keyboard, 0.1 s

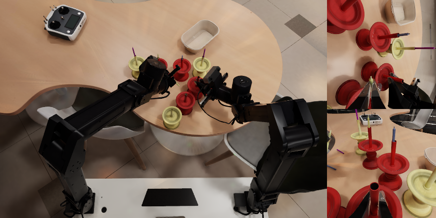R 129 808 480, -75 28 60, 63 4 77, 11. L 20 759 461, 44 68 59, 68 -68 27, 3. Camera 902, -1 91 41, 100 1 0

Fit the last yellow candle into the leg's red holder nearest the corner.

R> x11 L> d7 r3 i3 e2 j2 x3
